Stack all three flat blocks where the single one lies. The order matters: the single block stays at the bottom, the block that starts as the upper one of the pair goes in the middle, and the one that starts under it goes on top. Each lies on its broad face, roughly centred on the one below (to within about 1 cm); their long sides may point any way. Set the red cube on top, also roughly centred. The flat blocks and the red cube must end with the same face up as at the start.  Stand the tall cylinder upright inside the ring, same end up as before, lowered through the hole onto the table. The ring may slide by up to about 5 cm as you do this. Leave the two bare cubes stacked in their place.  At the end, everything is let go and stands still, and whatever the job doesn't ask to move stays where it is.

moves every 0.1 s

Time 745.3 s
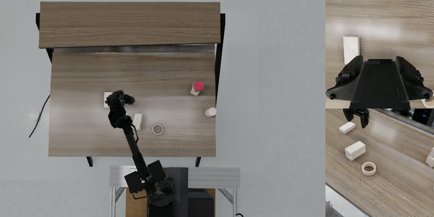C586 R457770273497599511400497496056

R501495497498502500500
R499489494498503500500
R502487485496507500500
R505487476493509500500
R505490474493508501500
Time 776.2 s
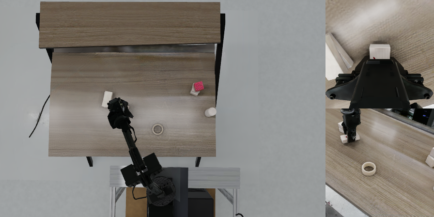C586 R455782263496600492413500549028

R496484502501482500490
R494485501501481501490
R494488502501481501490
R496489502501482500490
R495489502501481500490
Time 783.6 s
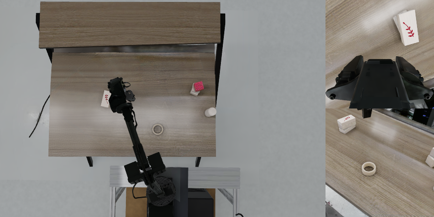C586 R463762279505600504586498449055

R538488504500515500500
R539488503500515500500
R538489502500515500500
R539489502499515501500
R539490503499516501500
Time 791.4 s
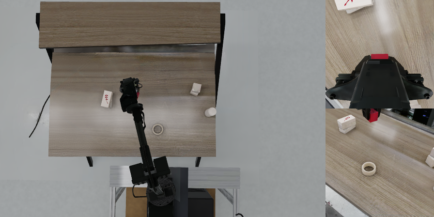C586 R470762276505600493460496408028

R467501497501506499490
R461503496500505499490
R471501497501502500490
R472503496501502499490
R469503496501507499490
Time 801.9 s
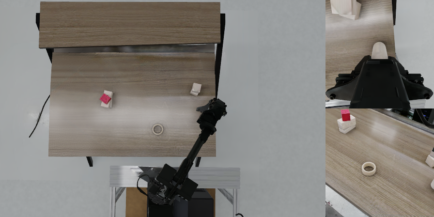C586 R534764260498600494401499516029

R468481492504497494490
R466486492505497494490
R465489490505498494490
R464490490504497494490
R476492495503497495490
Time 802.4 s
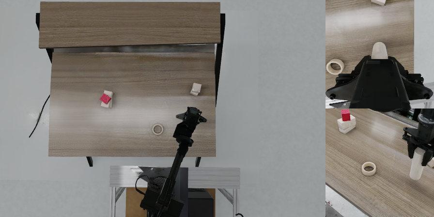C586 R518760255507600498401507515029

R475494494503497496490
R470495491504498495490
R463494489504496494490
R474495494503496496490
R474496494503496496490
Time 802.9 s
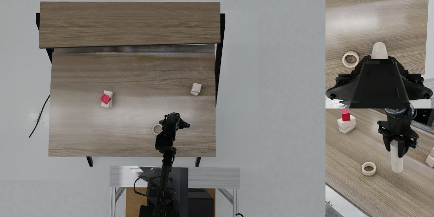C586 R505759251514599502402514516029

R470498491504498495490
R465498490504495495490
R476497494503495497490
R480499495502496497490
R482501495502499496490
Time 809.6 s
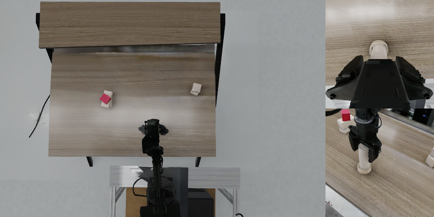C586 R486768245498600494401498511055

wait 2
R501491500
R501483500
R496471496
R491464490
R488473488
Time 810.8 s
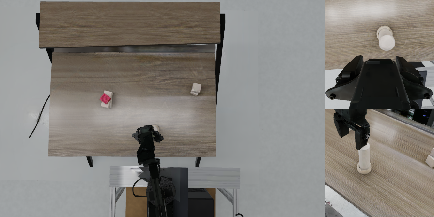C586 R482755240497600494401498513055

R495497491
R497497491
R498497490
R498498492
R498499495
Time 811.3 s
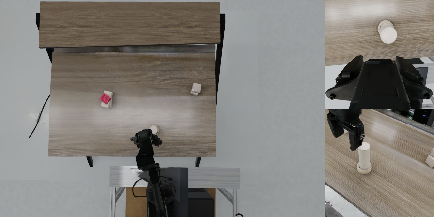C586 R481754236497600494401498513055

R499499497
R499499497
R499500497
R499499498
R499499497
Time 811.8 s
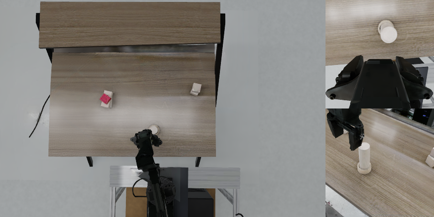C586 R481754236497600494401498513055

R499500497
R499500498
R499500497
R499499497
R499499498
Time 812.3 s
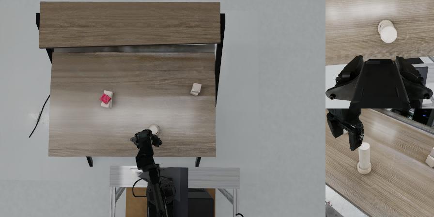C586 R481754236497600494401498513055

R499499498
R499500497
R499500498
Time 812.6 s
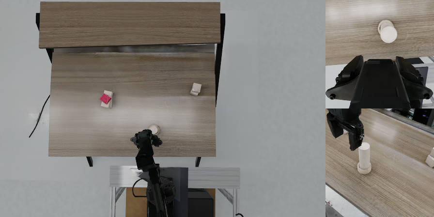C586 R481754236497600494401498513055

R499499498
R499499497
R499500497
R499499498
R499499498
R499500498
R499500497
R499499498
R499499498
R499500498
R499500497
R499499498
R499499498
R499500498
R499500498
R499499498
R499499498
R499500498
R499500497
R499499498
R499499498
done
